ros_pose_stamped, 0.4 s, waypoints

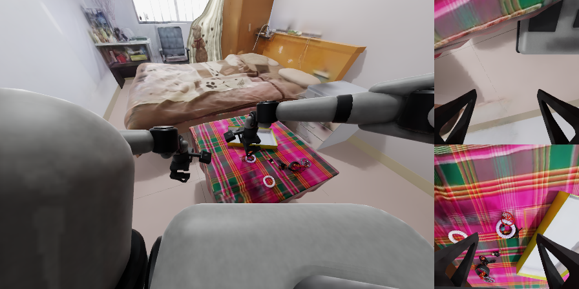R 452 -86 96, -1 1 -100, 98 19 0, 89. L 334 181 81, -4 -1 -100, -100 -1 4, 89. Base. Camera 68 57 535, 68 -1 -73, 0 -100 1
right_pose: {position: {x: 0.4520, y: -0.0862, z: 0.0965}, orientation: {x: -0.637, y: -0.770, z: -0.001, w: 0.004}}
right_gripper: {position: 0.0890}
left_pose: {position: {x: 0.3343, y: 0.1813, z: 0.0806}, orientation: {x: 0.711, y: -0.703, z: -0.011, w: 0.016}}
left_gripper: {position: 0.0894}
base: {forward: 0.0000, left: 0.0000, turn_left: 0.000}

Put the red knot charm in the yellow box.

right_pose: {position: {x: 0.4555, y: -0.0859, z: 0.0936}, orientation: {x: -0.639, y: -0.769, z: -0.003, w: 0.000}}
right_gripper: {position: 0.0620}
left_gripper: {position: 0.0892}
base: {forward: 0.0000, left: 0.0001, turn_left: 0.000}
